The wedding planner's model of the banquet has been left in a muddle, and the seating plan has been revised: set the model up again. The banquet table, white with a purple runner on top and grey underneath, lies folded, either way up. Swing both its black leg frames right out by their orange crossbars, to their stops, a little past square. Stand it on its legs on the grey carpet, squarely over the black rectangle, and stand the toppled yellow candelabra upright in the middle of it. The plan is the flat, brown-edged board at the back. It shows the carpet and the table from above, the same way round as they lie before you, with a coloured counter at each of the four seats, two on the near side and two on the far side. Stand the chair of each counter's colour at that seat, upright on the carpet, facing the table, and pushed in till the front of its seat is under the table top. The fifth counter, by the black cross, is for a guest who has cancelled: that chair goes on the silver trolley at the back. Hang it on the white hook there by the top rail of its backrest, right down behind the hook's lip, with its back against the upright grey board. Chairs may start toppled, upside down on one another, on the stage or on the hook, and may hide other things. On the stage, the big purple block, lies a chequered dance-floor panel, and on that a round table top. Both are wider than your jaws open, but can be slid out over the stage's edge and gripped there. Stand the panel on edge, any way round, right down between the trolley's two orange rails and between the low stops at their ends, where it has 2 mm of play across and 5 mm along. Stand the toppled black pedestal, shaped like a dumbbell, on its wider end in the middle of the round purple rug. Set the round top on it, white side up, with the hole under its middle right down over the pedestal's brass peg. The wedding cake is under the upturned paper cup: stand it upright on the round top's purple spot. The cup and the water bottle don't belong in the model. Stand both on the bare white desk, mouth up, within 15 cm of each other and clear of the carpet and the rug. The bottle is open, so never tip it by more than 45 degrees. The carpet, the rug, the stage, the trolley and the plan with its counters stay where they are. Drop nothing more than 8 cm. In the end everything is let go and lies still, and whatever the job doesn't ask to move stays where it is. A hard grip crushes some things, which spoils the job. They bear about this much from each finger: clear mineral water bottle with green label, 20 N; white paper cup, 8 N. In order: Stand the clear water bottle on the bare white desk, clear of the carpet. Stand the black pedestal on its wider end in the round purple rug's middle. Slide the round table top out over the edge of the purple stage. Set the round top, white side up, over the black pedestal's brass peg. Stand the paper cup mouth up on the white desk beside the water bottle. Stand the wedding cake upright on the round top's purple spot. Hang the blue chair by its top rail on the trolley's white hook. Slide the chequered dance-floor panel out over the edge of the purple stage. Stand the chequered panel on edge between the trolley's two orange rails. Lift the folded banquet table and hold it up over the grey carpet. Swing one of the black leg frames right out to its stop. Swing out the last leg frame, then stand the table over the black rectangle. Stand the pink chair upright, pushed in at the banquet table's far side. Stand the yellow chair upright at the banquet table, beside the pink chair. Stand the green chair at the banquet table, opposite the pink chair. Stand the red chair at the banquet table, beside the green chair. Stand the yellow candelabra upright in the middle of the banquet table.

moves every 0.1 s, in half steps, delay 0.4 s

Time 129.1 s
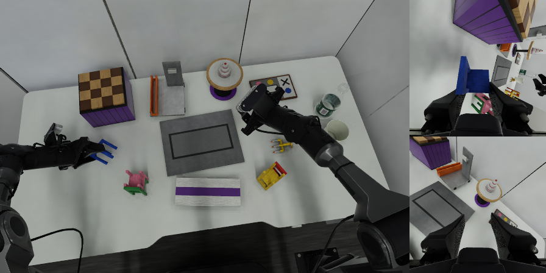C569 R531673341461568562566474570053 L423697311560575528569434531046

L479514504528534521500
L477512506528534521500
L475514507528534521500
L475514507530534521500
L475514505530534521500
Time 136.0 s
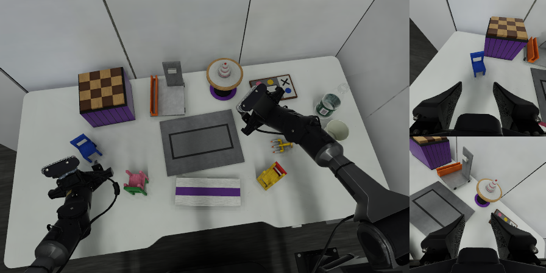C569 R531673341461568562566474570053 L416690298466570563590504544066

L498512536508494503500
L500508532506496503500
L501504530506496503500
L501502528506496503500
L501502526506498503500
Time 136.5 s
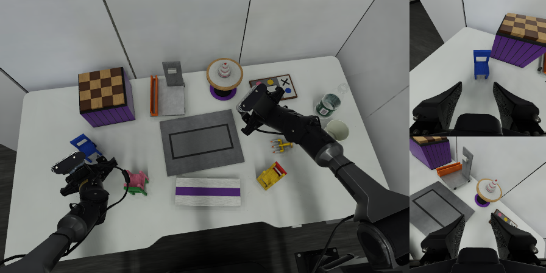C569 R531673341461568562566474570053 L415696302457569558582503558066

L501502526506498503500
L501500524506498503500
L502496522506500503500
L504492519506502503500
L504492517504504504500
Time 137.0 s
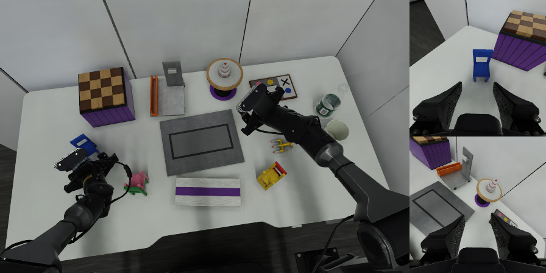C569 R531673341461568562566474570053 L414700305454569556579502562066

L504490517504504504500
L504490515504504504500
L504490515504502504500
L505492513
L503496508
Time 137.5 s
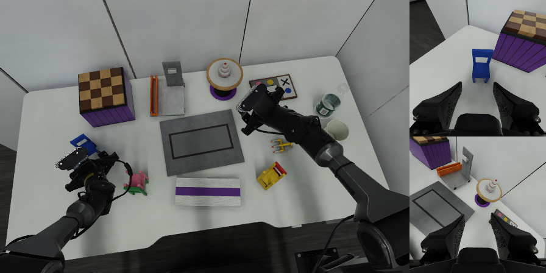C569 R531673341461568562566474570053 L414701306453569556578502563066

hold
hold
hold
L491512513
L481526524
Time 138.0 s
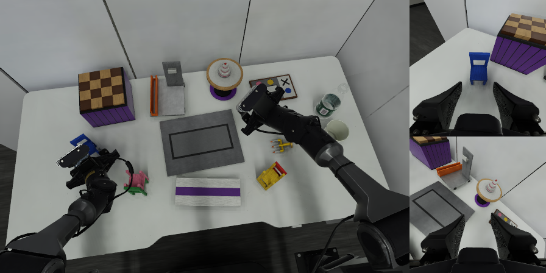C569 R531673341461568562566474570053 L414700308452567557578502563066

L476532532
L474532531
L481528526
L486524521
L491516511
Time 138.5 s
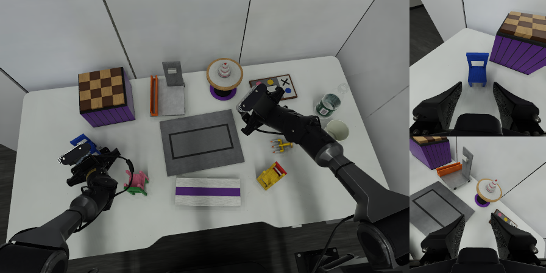C569 R531673341461568562566474570053 L413702311452566557579504561066

L493510505
L496504500
L498504500
L498504498
L498504498
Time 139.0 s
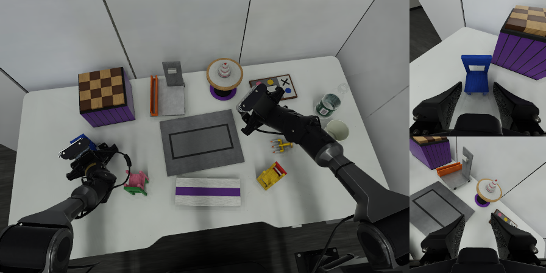C569 R531673341461568562566474570053 L410706316452566558579504561066

L498504498500498496494
L500502498500498498494
L500500500500500498488
L500500500500500500488
L500500500500500500488
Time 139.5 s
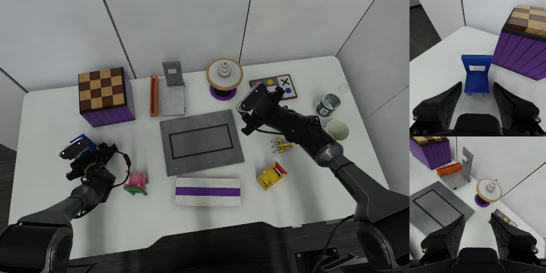C569 R531673341461568562566474570053 L410707316452567557579503562065

L500500500500500500488
L500500500500500500488
L500500500500500500488
L500500500500500500494
L500500500500500500494
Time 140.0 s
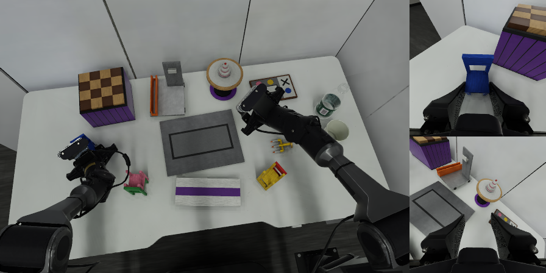C569 R531673341461568562566474570053 L410707316453567557578502562047

L500486500500500500494
L500472498500500500504
L500452500
L500436500
L500450500
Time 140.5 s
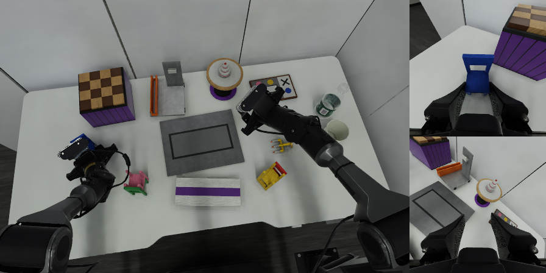C569 R531673341461568562566474570053 L410707316453567557578502562045

L500470500
L502488500
L502490500
L502490502
L502490502
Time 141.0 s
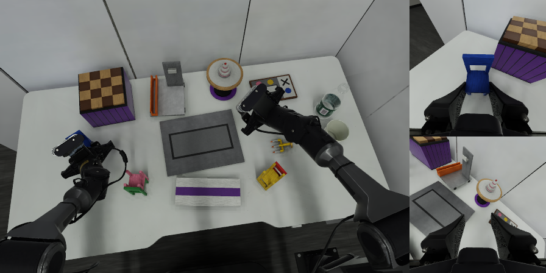C569 R531673341461568562566474570053 L409700315452567557578503562045

L502492502
L502494500
hold
hold
hold
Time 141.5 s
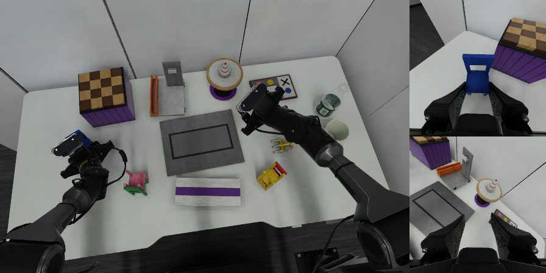C569 R531673341461568562566474570053 L409699315453567557578503562045

hold
L519476514506508497500
L537452526513514493500
L562436541521524490500
L581432549526532487500
L587442548524534486500
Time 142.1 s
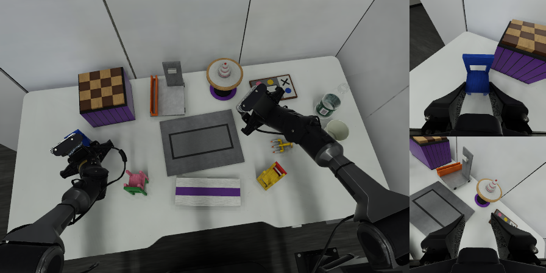C569 R531673341461568562566474570053 L410698316453567558578502562045

L588450544519534488500
L580458539515530490500
L578464537513528489500
L580466537511528489500
L584468537509530489500
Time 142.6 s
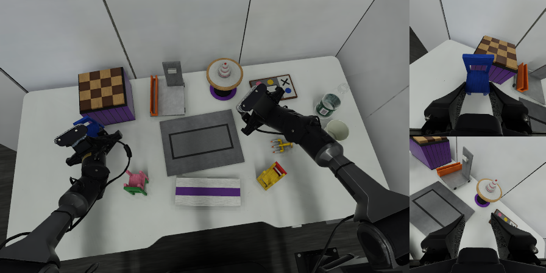C569 R531673341461568562566474570053 L420688323467561572586489550045

L560480525505522492500
L562492525503522494500
L569500530501524494500
L582500537499528494500
L563504527498520496500
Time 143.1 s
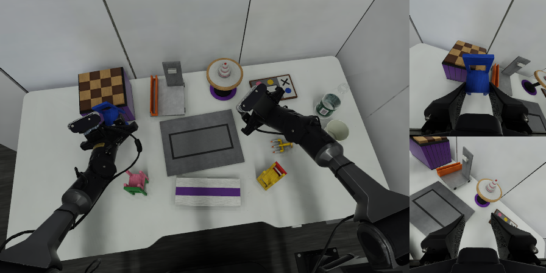C569 R531673341461568562566474570053 L438679332489556582593477528045

L564512525494520497500
L569518530492522497500
L583520535490526497500
L562520525492520499500
L560528525490518503500
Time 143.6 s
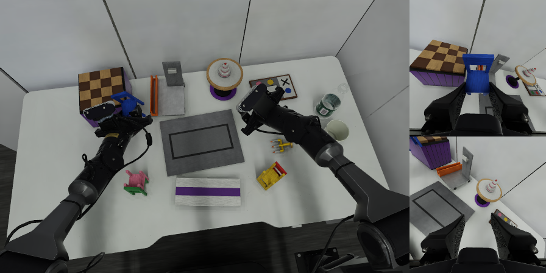C569 R531673341461568562566474570053 L451676338504555584595472514045

L563536529487518505500
L572544536487524505500
L554534524487514507500
L531524511491506507500
L529530515489502511500
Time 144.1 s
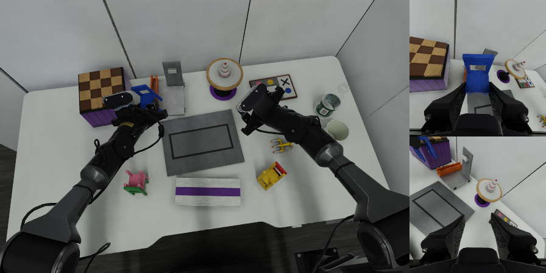C569 R531673341461568562566474570053 L462678343515558580596471503045

L524528519493500511500
L537544530488502517500
L542554537486504521500
L535550544489498525500
L525542545495492530500
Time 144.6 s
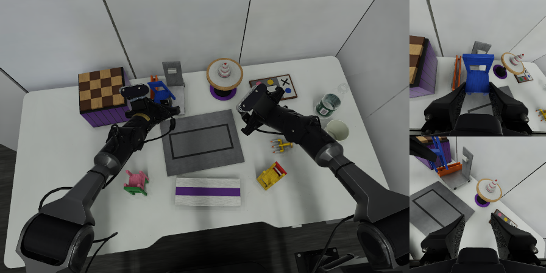C569 R531673341461568562566474570053 L472683348521564574596474496045

L514530540499490528500
L504518537502490522500
L499512530504490515500
L497510526505492511500
L498508522505492509500
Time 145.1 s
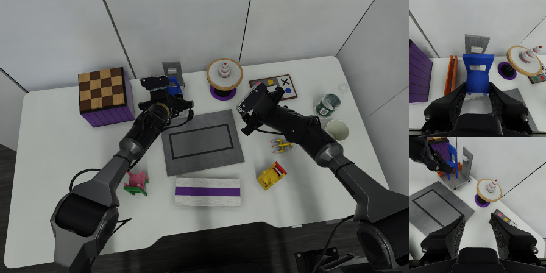C569 R531673341461568562566474570053 L477690355511570570599487497045

L500508520503494508500
L502508518503494506500
L502508518503496506500
L502510516503496506500
L501510510501498506500
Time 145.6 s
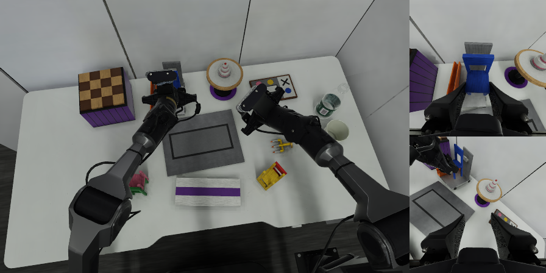C569 R531673341461568562566474570053 L477691362498569573600498504045

L502510504
L504510500
L504508500
L504508500
L504508500
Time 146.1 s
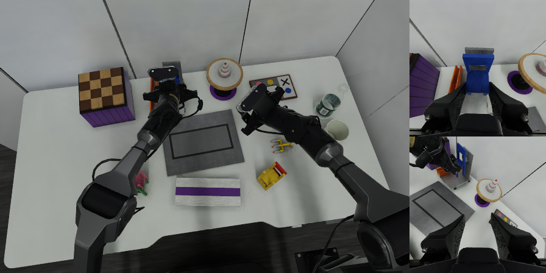C569 R531673341461568562566474570053 L476691365494567574600501507045

L502506500
hold
hold
hold
hold
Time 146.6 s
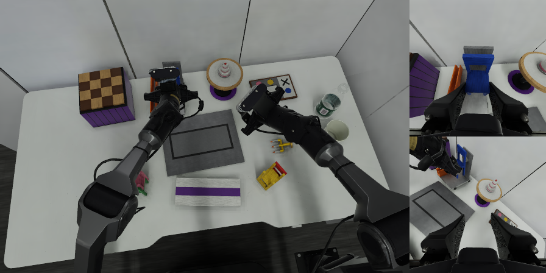C569 R531673341461568562566474570053 L476691366493567574600502507045

L499498506
L497500512
L497500510
L496504504
L494504501
L494504499
L494504499
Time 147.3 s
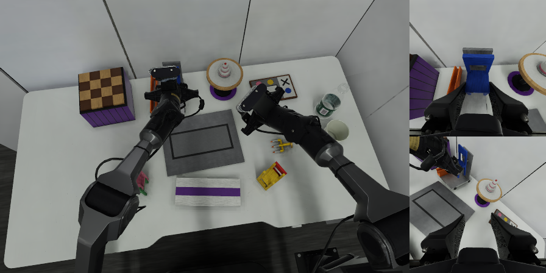C569 R531673341461568562566474570053 L477691367493566575600502507045

L494504499
L496504500
L496502500
L496502500
hold
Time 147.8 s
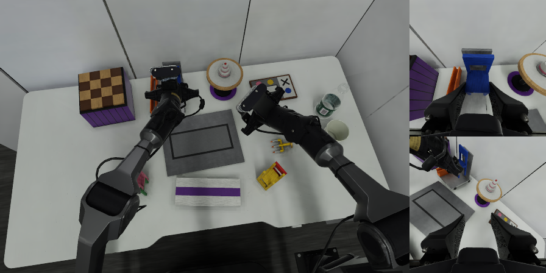C569 R531673341461568562566474570053 L477691367494566574600502506045

hold
hold
hold
hold
L498502500
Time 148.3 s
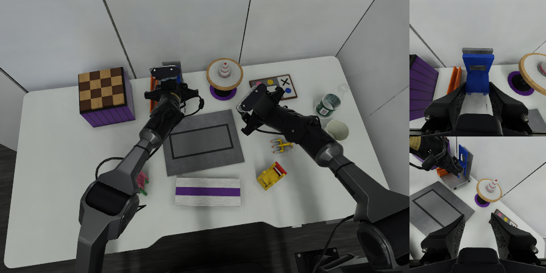C569 R531673341461568562566474570053 L477692367494567574600502507045

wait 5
L500500504
L501498510
L500498514
L500496516
L499496512
L499496508
L500496504
L500496504
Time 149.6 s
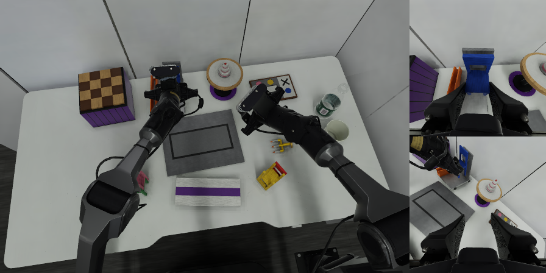C569 R531673341461568562566474570053 L477692368494567574600502506045

L500496504
L500496504
L500496502
hold
hold
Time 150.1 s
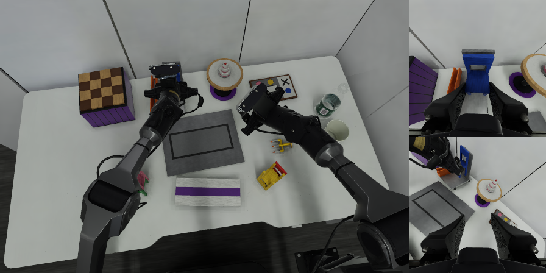C569 R531673341461568562566474570053 L476692369494567574600502506045

hold
L501500506
L501500512
L500500514
L498502514
L499502510
L500502504
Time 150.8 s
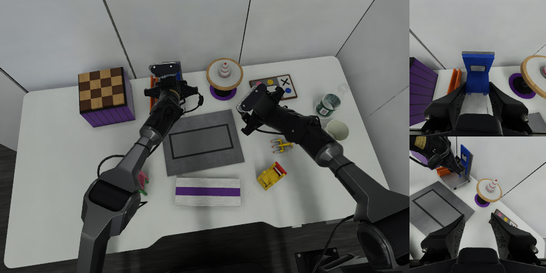C569 R531673341461568562566474570053 L476692370494567574600502507045

hold
hold
L500508500
L500514500
L500516500
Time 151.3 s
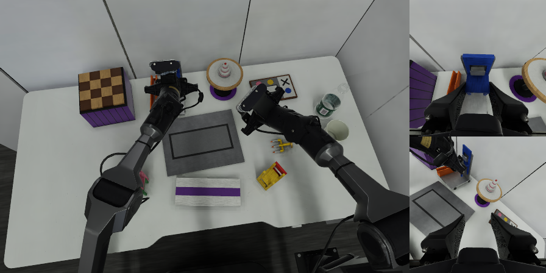C569 R531673341461568562566474570053 L476692372494567574600502507045

L500522500
L500524500
L500522502
L502514502
L502508502
L502506500
L502506500
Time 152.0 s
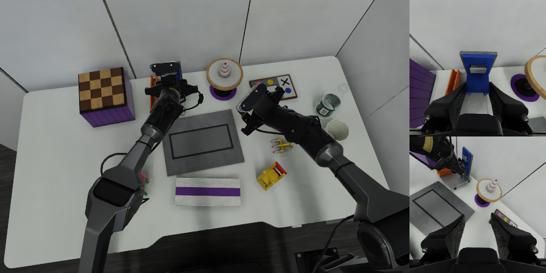C569 R531673341461568562566474570053 L476694372493568573600502507045

L502506500
L502506500
L502506500
L502504500
hold
hold
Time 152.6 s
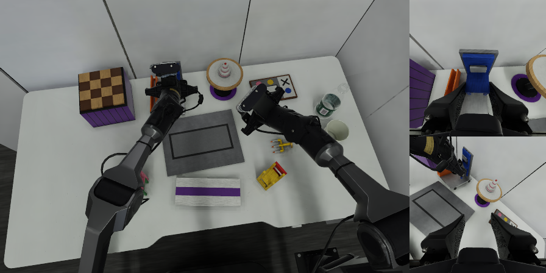C569 R531673341461568562566474570053 L476695372493567574600502507045

hold
L500500500500500498532
L500500500500500498532
L500500500500498500521
hold
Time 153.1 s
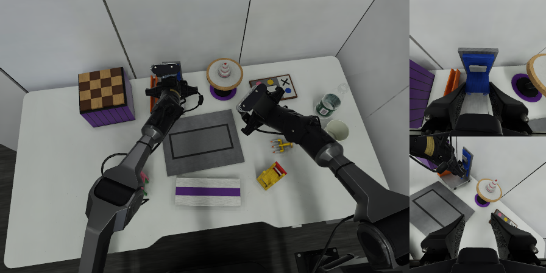C569 R531673341461568562566474570053 L476696372494567574600502507046

hold
hold
hold
L501478476
L505458450500502500500
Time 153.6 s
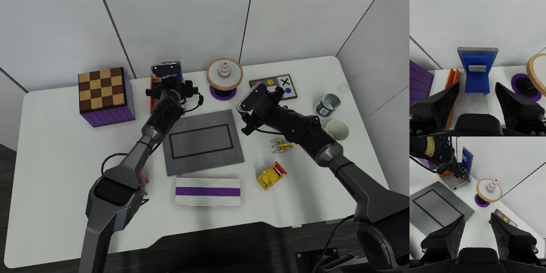C569 R531673341461568562566474570053 L477696372494567574600502506076

L507460456
L515464477
L500458482502502498500
L481450476500500500500
L446434478498496504523
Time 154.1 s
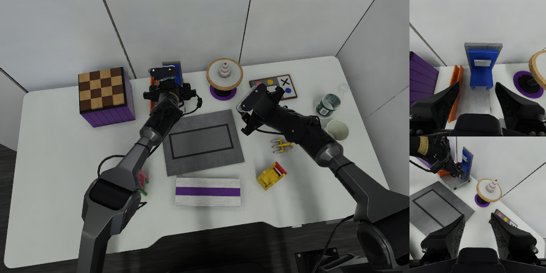C569 R531673341461568562566474570053 L475695368492568572600503508076

L419426485493492505523
L400448491491490507512
L398472493489490505500
L414484495491492505500
L418494495491494505500
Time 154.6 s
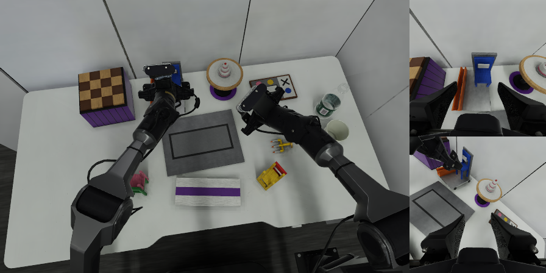C569 R531673341461568562566474570053 L473686364492567573600504508087

L418502493491494505500
L420506493493494505500
L416506493493494505500
L422502495493494505500
L432498497494494503500
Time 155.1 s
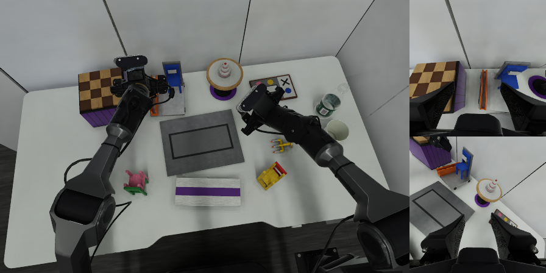C569 R531673341461568562566474570053 L452680364483571568598509515099

L448496494496496502500
L462498502498498500500
L471502505498498500500
L477504508
L483510508
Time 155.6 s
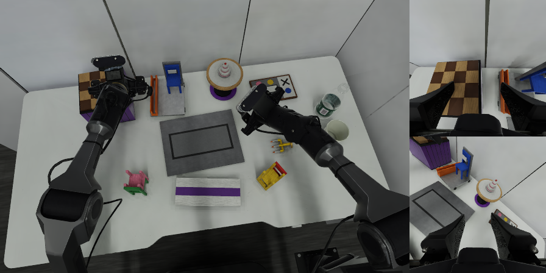C569 R531673341461568562566474570053 L436682363476573564597514519099

L485514506498500500500
L487514505
L487512505498500500500
L487508507
L489506507
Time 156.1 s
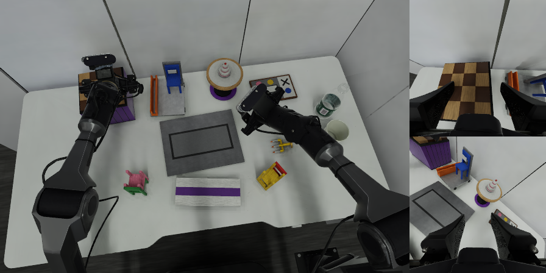C569 R531673341461568562566474570053 L429682364474574562596516521099

L495504506
L500504502
hold
L504502500
hold
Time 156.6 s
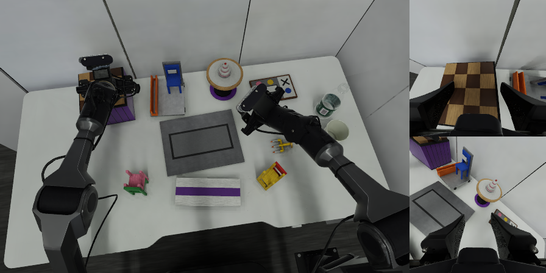C569 R531673341461568562566474570053 L426685365473574561596517522099

hold
hold
hold
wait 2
L490502501500498500500
L482504498
